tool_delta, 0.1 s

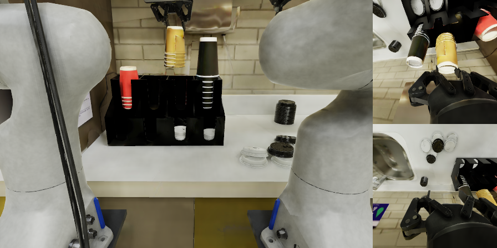R 288 -56 673, -1 87 50, -100 -1 -1, 88. L -36 -50 878, 13 80 58, -98 1 21, 53. Camera 340, 0 34 94, 100 0 0

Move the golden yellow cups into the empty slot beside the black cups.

L495486505505500507460
